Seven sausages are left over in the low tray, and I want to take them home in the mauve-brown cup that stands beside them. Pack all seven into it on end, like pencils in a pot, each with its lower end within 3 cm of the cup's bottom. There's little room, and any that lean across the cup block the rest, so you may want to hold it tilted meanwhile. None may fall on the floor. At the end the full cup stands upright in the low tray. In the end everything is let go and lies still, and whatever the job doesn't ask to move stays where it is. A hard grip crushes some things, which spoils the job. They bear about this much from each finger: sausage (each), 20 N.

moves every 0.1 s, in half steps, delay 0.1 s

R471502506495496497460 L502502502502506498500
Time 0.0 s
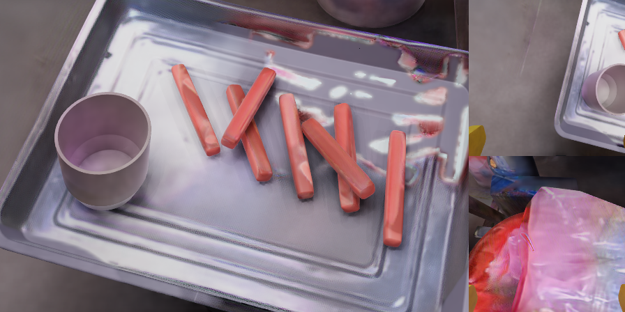C561 R621609275500556583600503499094 L430588319502588547600499497094

R441502513491490495460 L505506503503514495500
R443498513491490493460 L507506503505514495500
R438490515490486485475 L507502505509518493500
R428494517488486488487 L509500503511522490500
R412498521486482486500 L510498502513526490500
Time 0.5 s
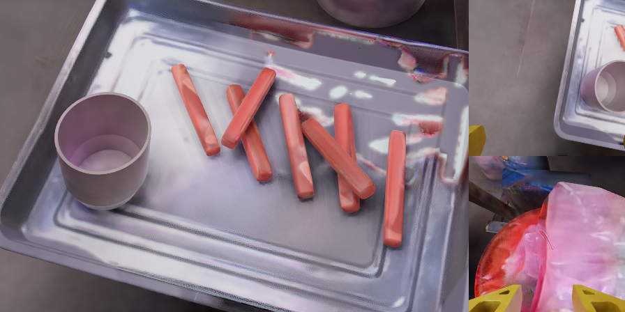C561 R609611277495561579600500506031 L430592320509588546599496488094

R437496513488488488500 L512494502513522492500
R437498513488488490500 L514492502515522492500
R429504515487486494500 L514494500515524490500
R414504519487484492500 L514498500516526487500
R437500511489490494500 L514494502515522490500
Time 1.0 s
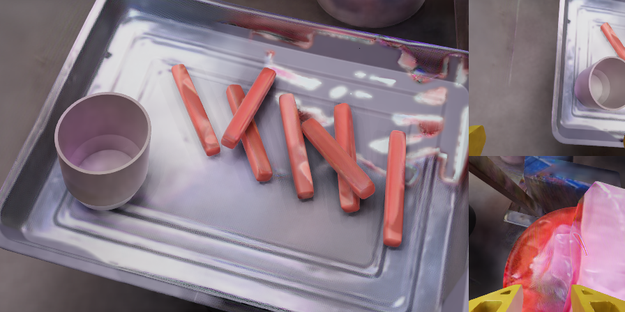C561 R596611281492567574599494516031 L430594320518586548597492478094

R435504512489490496500 L514494502515524490500
R427508515488486498500 L512496502519526489500
R412510517487484496500 L512500500518528487500
R437504510491490495500 L514496500517524489500
R439508509490490498500 L514496500521526489500
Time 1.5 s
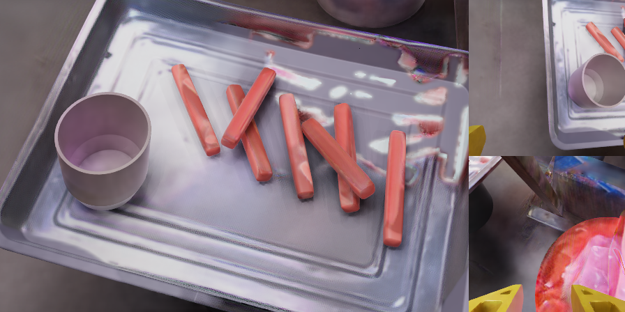C561 R580612284487573568595490529031 L431596320530582549592488464094

R431514512490486498500 L512502500522528487500
R420518516487484496500 L510506499524532484500
R419520514489486496500 L512506498526534484500
R421526514488488500500 L514508500530536483500
R429528513488492504500 L514510502528534484500
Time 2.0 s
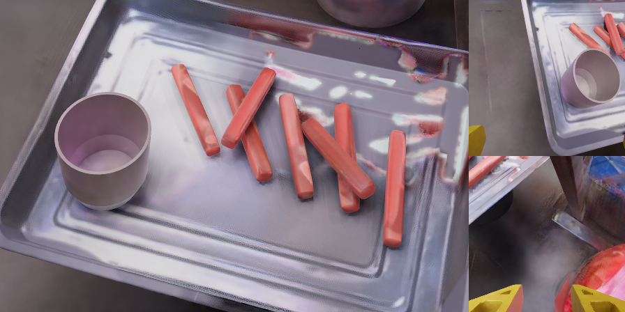C561 R565615288480576561587485546031 L431601319543575550585484451094

R431532512486494504500 L513512504530534483500
R431536514486496504500 L513514504532532483500
R445536510486500504500 L510510502530528483500
R449540510486504504500 L510508502530526483500
R447544514488504502500 L512510502532526483500
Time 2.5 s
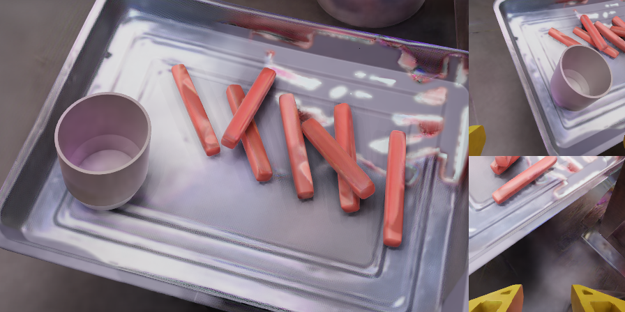C561 R548623293471579554578486561031 L432607318559564550573484434094

R444546515490502501500 L512514500532526481500
R447542522490508503500 L516516502534526481500
R448536532493510505500 L518516501535524481500
R449534536493512505500 L520516501535524481500
R450530542493516509500 L525516502537522480500
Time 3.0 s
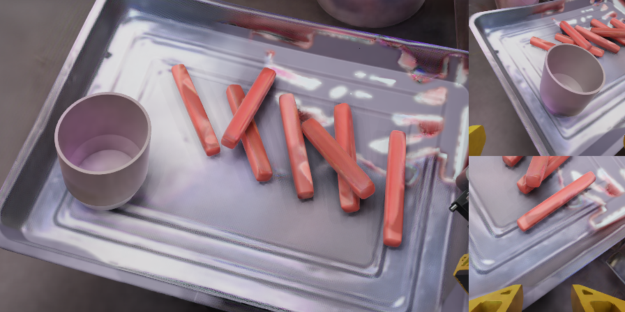C561 R535630299466579551574489567031 L435614316572552546561485422094

R451522548496518511500 L527518504540520482500
R455514547498520510500 L527514504540518482500
R472512528495516509500 L518504509534512487500
R480504525497516509500 L516500510530508487500
R480498529501516508500 L517498508526506488500
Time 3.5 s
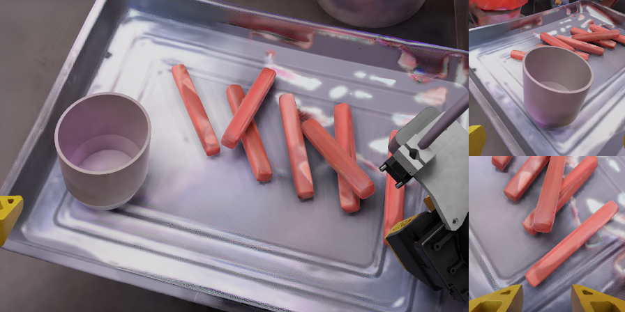C561 R526634307464578551578495563031 L439619315581539544551492414094

R478496532503514508500 L517502508524506486500
R482494527503512508500 L516500510523506489500
R485492524503512506500 L514498510521504489500
R487490520503510506500 L511494508517504491500
R489488520503508506500 L511496506515502492500
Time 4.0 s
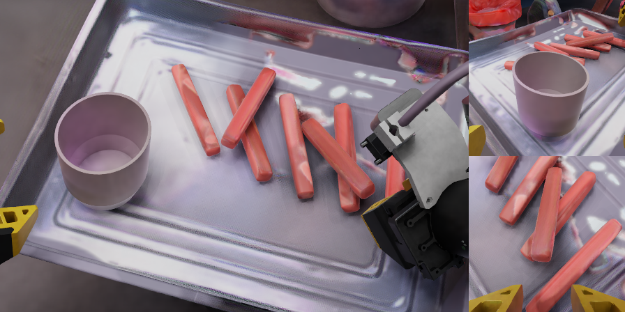C561 R522635312464577552581498559031 L442622315585531543546498411094

R489484522505508505500 L511496506513502490500
R487482522507508505500 L511496506513500490500
R485480524507506505500 L507496509513500490500
R491480520507506503500 L505494507511500490500
R494480515507504503500 L501492508509500491500
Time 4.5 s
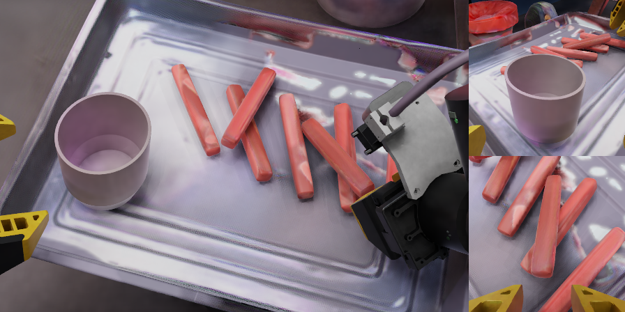C561 R520636314464577553582500557031 L444623315586529542544501410094

R494474515509504503500 L501492508507500491500
R496474513507504503500 L501492506507500493500
R496476513506504501500 L501494504505500493500
R496474513508502501500 L498496502503500495500
R496476513506502501500
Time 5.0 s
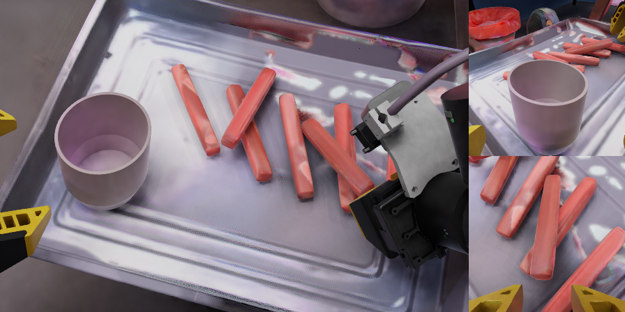C561 R520635314464576554583500556031 L444622316586525544545502411094

R498482510506502501500
R499488506
R498494502
R498494502
R498496500
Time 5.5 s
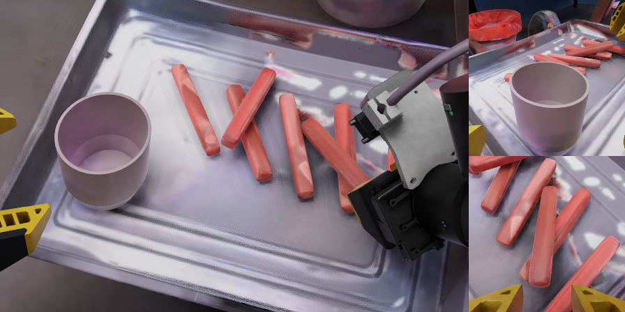C561 R520633315464575556583499555031 L444622316586525544545502411094

hold
hold
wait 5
L507506505500500500500
L516512512502498498500
L527512516497496494500
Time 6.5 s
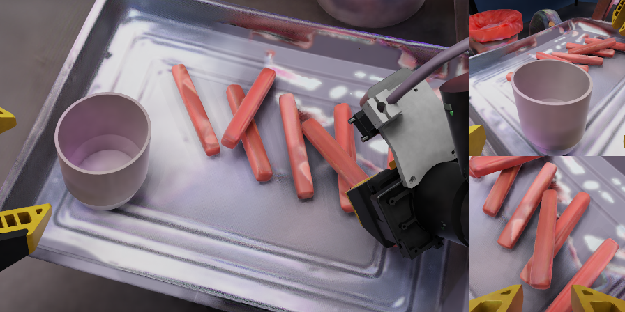C561 R519633316464575556583499555031 L444625318586526545545507411094

L537502515492494489500
L539490514486494486500
L540490510479494481500
L540492510477494481500
L537494507475494482500
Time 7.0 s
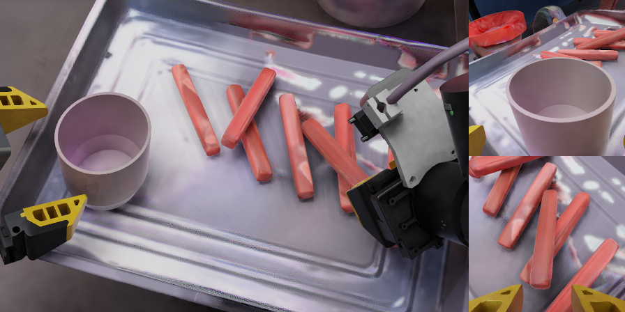C561 R519633316464575556583499555031 L451628322585524547545514412094

L531494503475494483500
L525496502476494485500
L519496503480494489500
L517496504485496492500
L517498506487496494500
